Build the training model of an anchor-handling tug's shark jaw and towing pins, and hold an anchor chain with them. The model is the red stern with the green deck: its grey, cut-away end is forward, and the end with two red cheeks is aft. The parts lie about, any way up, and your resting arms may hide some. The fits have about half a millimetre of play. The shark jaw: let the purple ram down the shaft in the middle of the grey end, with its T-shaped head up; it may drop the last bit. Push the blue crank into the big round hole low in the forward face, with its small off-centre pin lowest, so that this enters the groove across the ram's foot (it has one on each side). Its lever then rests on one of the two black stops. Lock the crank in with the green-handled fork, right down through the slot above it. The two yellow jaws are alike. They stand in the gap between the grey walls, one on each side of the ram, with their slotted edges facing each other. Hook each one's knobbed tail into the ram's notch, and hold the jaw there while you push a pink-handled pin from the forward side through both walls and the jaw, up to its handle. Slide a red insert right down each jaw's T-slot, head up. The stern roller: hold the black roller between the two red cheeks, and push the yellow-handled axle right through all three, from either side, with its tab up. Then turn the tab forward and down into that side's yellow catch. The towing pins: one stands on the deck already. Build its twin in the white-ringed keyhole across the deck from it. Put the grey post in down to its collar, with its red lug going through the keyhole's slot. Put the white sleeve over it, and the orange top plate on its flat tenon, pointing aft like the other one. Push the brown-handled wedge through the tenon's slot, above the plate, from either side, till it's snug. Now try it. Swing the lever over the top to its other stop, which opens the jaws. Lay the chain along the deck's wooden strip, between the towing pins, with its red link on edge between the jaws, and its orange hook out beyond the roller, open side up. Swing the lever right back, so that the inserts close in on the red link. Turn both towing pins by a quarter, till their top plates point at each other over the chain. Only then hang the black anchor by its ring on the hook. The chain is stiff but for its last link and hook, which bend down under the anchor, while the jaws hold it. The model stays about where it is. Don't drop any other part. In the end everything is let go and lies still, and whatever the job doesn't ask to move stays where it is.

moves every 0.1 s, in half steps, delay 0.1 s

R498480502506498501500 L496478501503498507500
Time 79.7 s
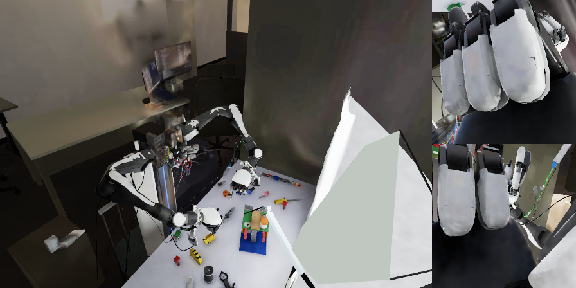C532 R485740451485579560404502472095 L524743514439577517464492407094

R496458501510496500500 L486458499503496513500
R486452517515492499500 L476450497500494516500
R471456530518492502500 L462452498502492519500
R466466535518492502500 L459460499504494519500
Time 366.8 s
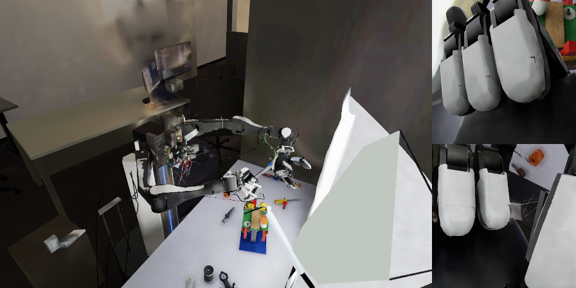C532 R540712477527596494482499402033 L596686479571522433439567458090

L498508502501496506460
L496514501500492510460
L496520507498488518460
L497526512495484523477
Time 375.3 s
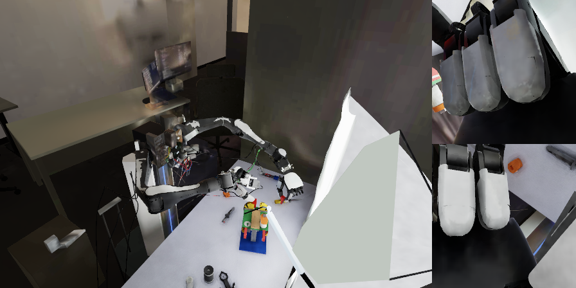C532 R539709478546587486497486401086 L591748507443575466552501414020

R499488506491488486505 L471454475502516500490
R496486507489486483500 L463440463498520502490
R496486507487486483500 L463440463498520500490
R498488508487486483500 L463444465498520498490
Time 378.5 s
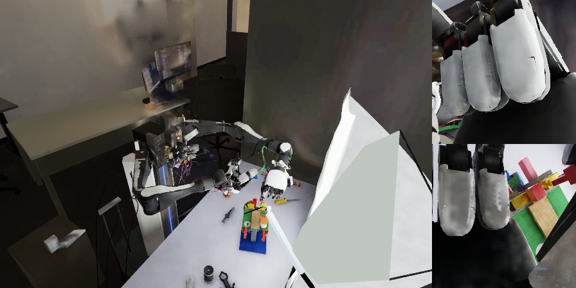C532 R539693490598501520511414449088 L555711474430570514481501402020

R503490505494492489500
R503494503495496493500
R502496500
hold
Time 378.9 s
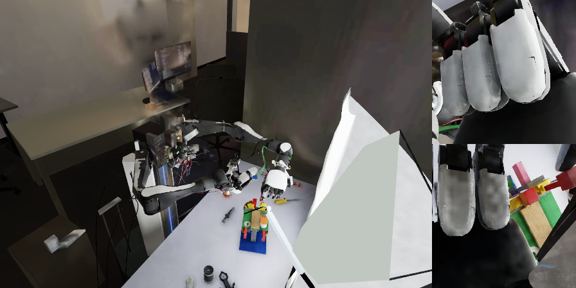C532 R540693490597497524509412453088 L555711474430570514481501402020

hold
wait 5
L496504499500498498490
L492506500501498494490
L489508502502500492490
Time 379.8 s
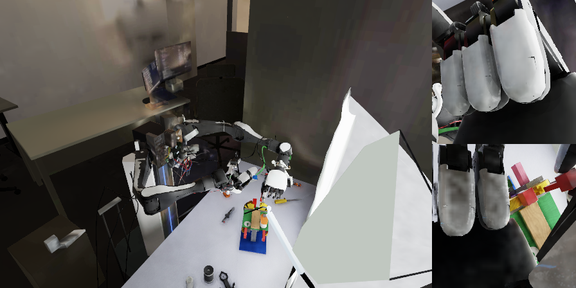C532 R540692490597497524508412453088 L555711474431571513482501402020

L489508502502502492490
L495508503499500494490
L497508503499500496490
L499510504
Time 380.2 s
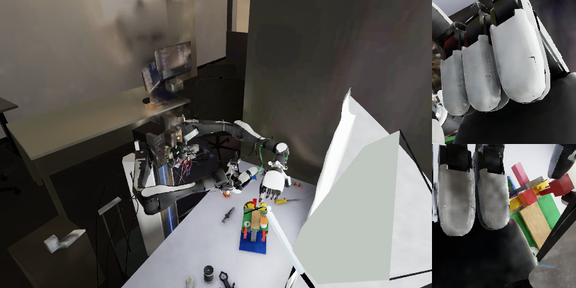C532 R540692491597497524508412453088 L553713474434574514482502402020

L501508504
L501508504
L500508502
L500506502
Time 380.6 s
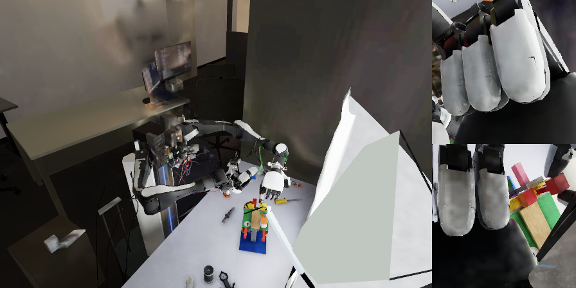C532 R540692491597497524508412453088 L553715475435574514482502402020

hold
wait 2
L500502500
L502506500
L500508498
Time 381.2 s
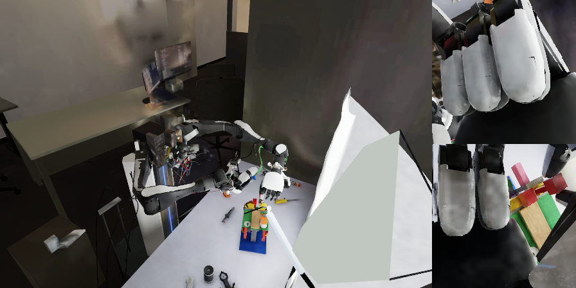C532 R540692491597497524508412453089 L553715475435574514481502402020

L497508495
L495508497
L498510498
L498510500
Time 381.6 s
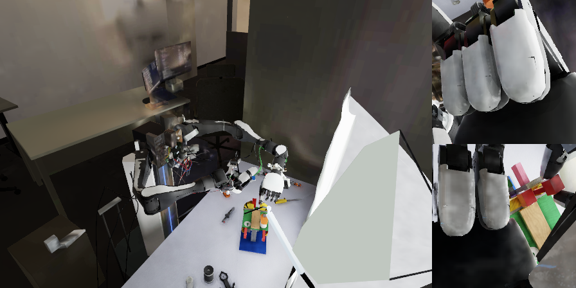C532 R540692491597497524508412453089 L553717475434574514482502402020

L500510500
L500506500
hold
hold
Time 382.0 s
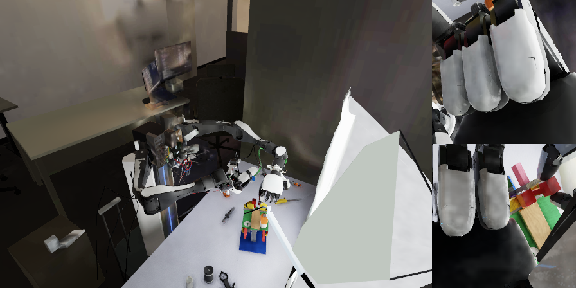C532 R540692491597497524508412453089 L553718475435574514482502402020

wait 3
L498506500
L496514499
L496518499
L498516500
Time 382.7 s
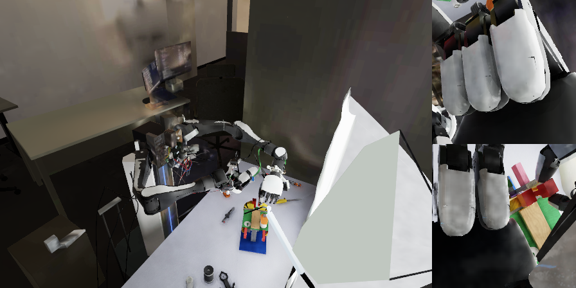C532 R540692491597497524508412453089 L553720474435574514482502402020

L498510500
L500510500
L502510500
L502510500
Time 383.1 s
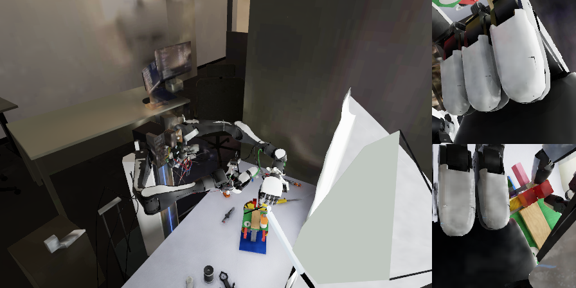C532 R540692491597497524508412453089 L553722474435574514482502402020

L500510500
L500506500
L500504500
L500504500
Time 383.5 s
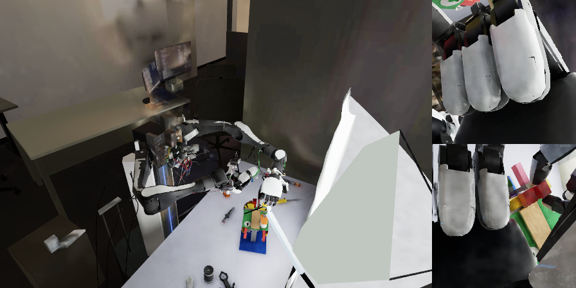C532 R540692491597497524508412453089 L553723475434574514482502402020

L500504500
L500504500
L500504500
L500504500
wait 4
L500502500500500500523
L500502500500500500523
L500502500502500500517
L498492500500500502511
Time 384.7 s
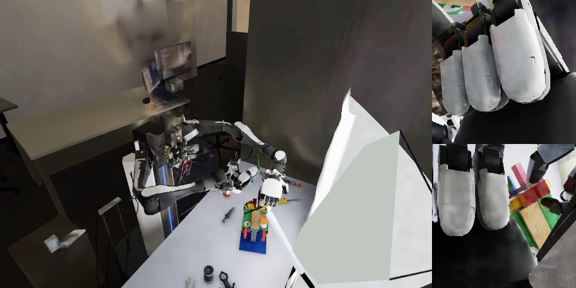C532 R540692491597497524508412453089 L553725475435575515481503402029

L500490498498500502507
L502492500498500502506
L500494500500500502505
hold
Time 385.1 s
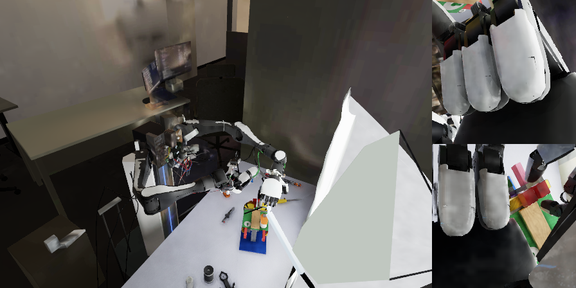C532 R540692491597497524508412453089 L552724474435574515481503402033

L502490500
L502482500
L504472499
L506468499
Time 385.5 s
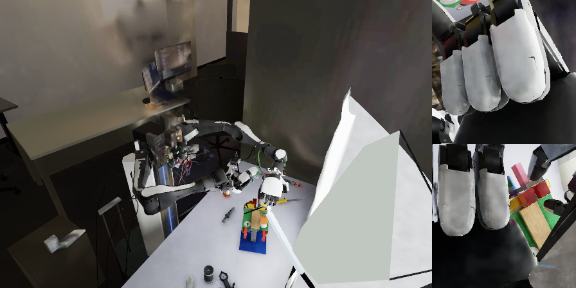C532 R540692491597497524508412453089 L553722474434574515481502402034

L506462499
L507460497
L505474497
L502492498
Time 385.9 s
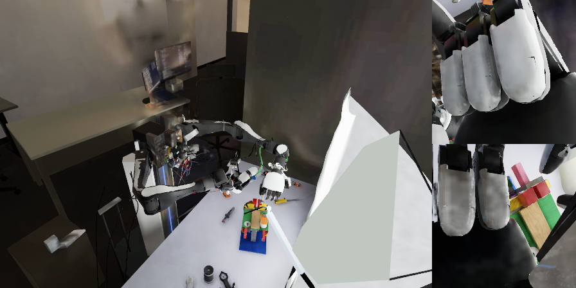C532 R540692491597497524508412453089 L554715474434574514481502402034

hold
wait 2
R491518504504498501500
R481534510508498500500
R470558514512498501500
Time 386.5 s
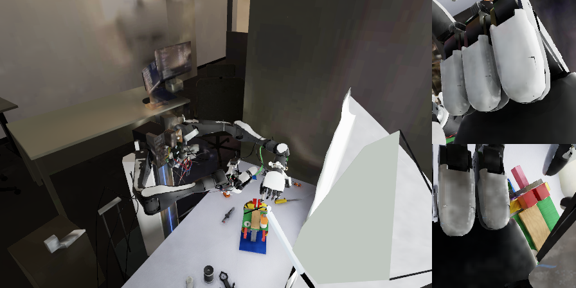C532 R540692491597495524507412453089 L554714474434574514481502402034

R464568517512496501500
R471556510510498502500
R476548507508498502500
R478542507508498500500
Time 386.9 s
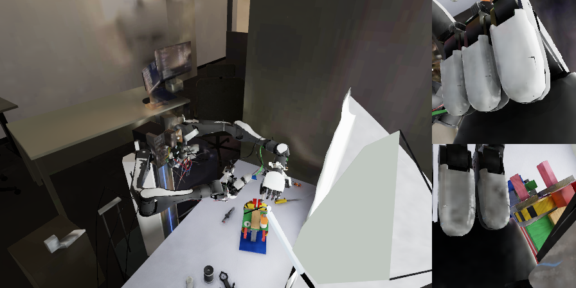C532 R534703494596492527509416446089 L554714474434574514481502402034

R480540508508500502500
R482536506505500503500
R487524505506500501500
R491520504
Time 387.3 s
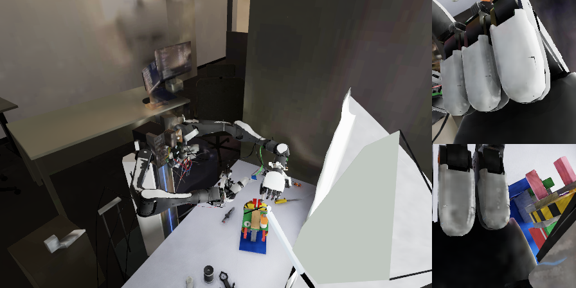C532 R531709496596491528509418443089 L554714474434574514481502402034

R491520504504500501500
R491518504
R493518505
R493516505504498501500
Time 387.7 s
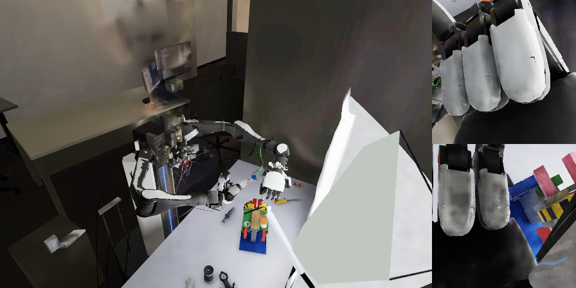C532 R529712496596490527508420441089 L554714474434574514481502402034

R492516507
R495514503
R498508500
hold
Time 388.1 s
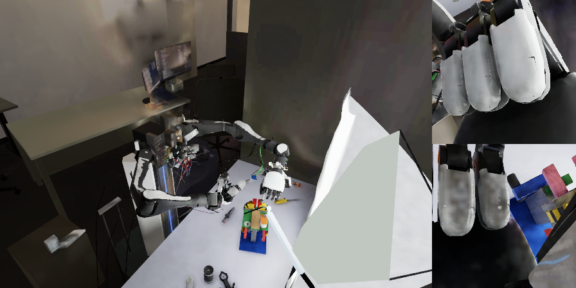C532 R528714497595489529509421440089 L554714474434574514481502402034

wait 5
L505492503500498492496
L509486506499494485500
L519486516497494477500
L528492529495492468500
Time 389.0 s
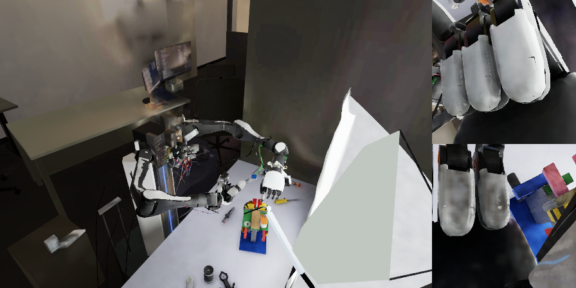C532 R528715497595490529509421440089 L555714474438577514483504402034

L539512547497492469500
L543526557498492471500
L539528554499492477500
L539534554498492479500
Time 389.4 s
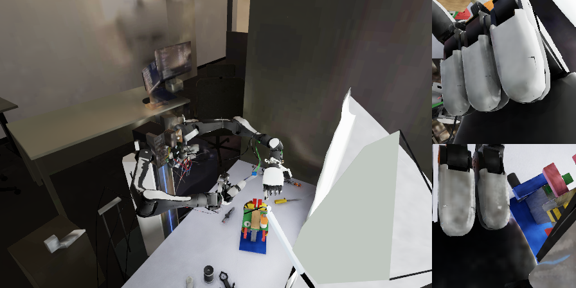C532 R528715497595490529509421440089 L562716482456589510488505401034

L539536554498492479500
L535536555498492481500
L535538555498492481500
L537540555500492484500
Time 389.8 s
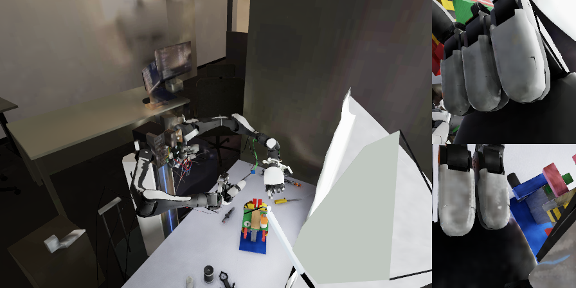C532 R528715497595490529509421440089 L569723491470595508492506400034

L535540555500492484500
L537540553498492483500
L535542553499492485500
L534542552499490485500
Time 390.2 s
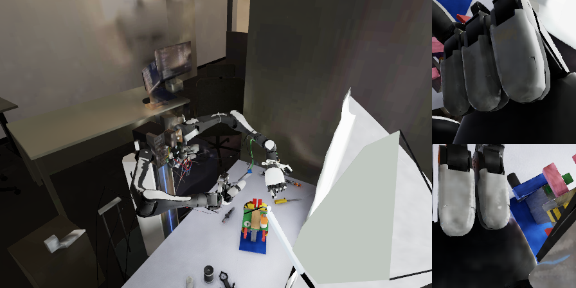C532 R528715497595490529509421440089 L576730499482598506495505400034

L534544552499490485500
L532546552499490485500
L529542547499492487500
L525544544498490489500
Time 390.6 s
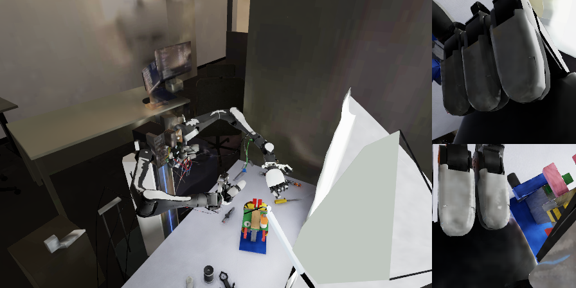C532 R528715497595490529509421440089 L584738508496600505499505400034

L529550543499492485500
L517540534500492492500
L517542534498490491500
L522542529497494485500
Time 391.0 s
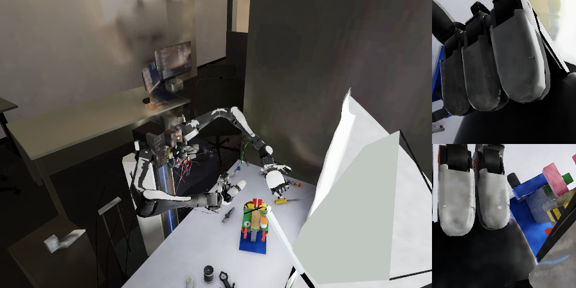C532 R528715497595490529509421440089 L590747517509599504504504400034

L514544530497492493500
L512538521498494491500
L511532515498494489500
L506532511498494491500
